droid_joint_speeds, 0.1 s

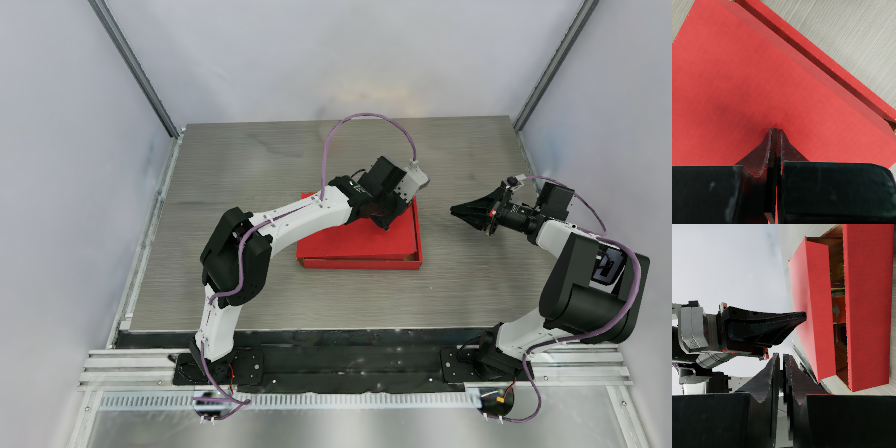R joints -25 90 43 0 -73 45, 328 -264 150, 57 79 -21, -14 -16 -98, 1. L joints -51 119 97 -28 3 4, 336 -107 105, 37 -54 -76, -82 -57 1, 0. Camera -112 24 853, 50 1 -87, -1 -100 -2

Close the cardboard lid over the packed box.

[0.00, 0.00, 0.00, 0.00, 0.00, 0.00, 0.99, 0.00, -0.01, -0.01, 0.00, 0.00, 0.00, 1.00]
